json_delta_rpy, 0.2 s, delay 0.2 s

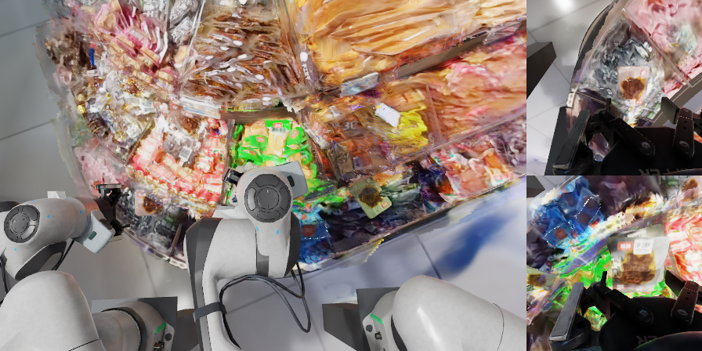R 312 20 970, 31 7 -95, 43 88 20, 88. L 302 366 814, 25 -23 -94, 97 0 26, 78. Camera 78 9 1852, 28 -1 -96, -4 -100 0

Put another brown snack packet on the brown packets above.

{"right": {"position": {"x": -0.5, "y": 0.1, "z": 0.4}}}
